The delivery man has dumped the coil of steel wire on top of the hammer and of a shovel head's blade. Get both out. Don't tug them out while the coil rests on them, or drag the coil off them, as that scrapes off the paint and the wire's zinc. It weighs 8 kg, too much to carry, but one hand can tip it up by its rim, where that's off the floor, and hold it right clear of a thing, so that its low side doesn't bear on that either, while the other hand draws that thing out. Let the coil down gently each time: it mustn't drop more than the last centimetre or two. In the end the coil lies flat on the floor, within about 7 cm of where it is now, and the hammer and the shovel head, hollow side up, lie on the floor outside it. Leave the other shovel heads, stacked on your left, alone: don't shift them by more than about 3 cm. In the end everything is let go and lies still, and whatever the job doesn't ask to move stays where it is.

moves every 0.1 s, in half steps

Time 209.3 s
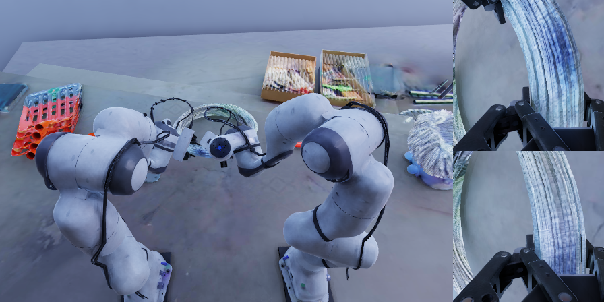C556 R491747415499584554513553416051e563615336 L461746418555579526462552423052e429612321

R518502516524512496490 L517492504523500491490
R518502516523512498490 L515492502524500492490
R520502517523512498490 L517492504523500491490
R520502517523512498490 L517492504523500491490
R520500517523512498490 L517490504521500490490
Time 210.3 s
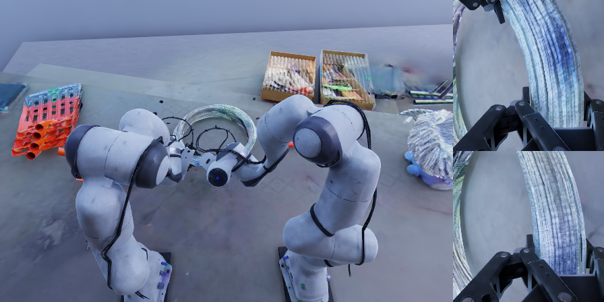C556 R490761412502575566514565426051e561623349 L460761415555574539461564434052e438617328

R523482520520510498490 L519476503516500486490
R522480521520510498490 L519474503516500486490
R522478521518510497490 L519472503516500486490
R522478521518510497490 L519472503516500486490
R522476521517510499490 L519470503516500486490
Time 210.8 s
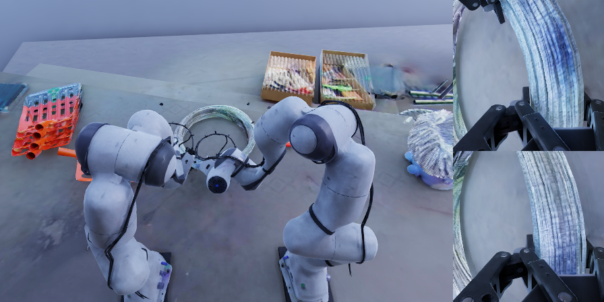C556 R490766411502572569514569429051e559626352 L460765414556572542462567437052e442620331

R520478520519510500490 L517470504515500488490
R520478520519510500490 L517470504515500488490
R520478520519510500490 L518472502516500486490
R520478520520510498490 L518472502516500486490
R520476520520510498490 L518472502516500486490
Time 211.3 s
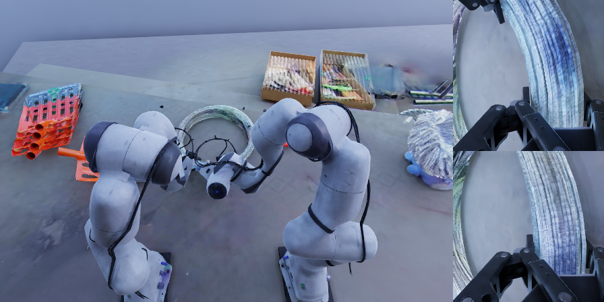C556 R490769411503569572515571432051e558629355 L460769414556570545462570439052e444622333

R500500500500500500490 L500500500500500500490
hold
hold
hold
R500500500500500500514 L500500500497500501514
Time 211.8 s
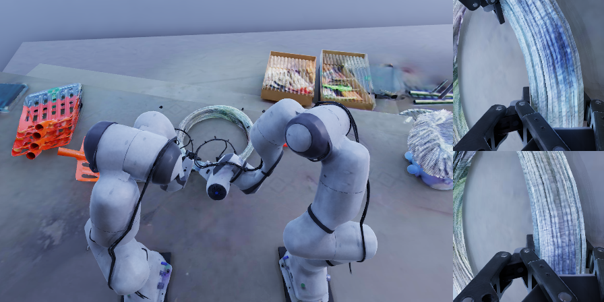C556 R490769411503568573515572432051e557629355 L460769414556569545462571440052e444622333

R500500500500500500513 L500500500497500501513
R500500500500500500513 L500500500497500501513
R501500498500500500511 L499502497497500501509
R504506490 L494506491
R504506490 L494506491
